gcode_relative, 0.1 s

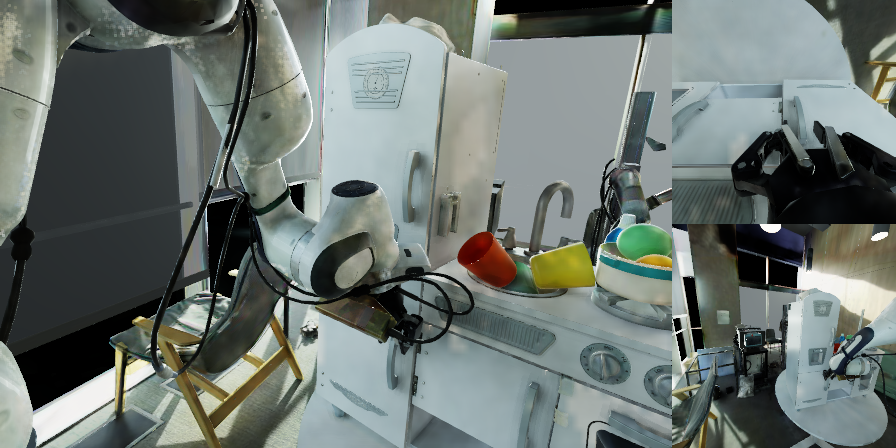R 597 -131 -139, 40 -9 -91, 21 98 0, 49. Camera -49 -356 265, 85 47 -25, 49 -87 4

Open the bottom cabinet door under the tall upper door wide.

G91 G1 X1.1 Y-0.3 Z-2.1 A0.0 B0.0 C0.0 S49.3
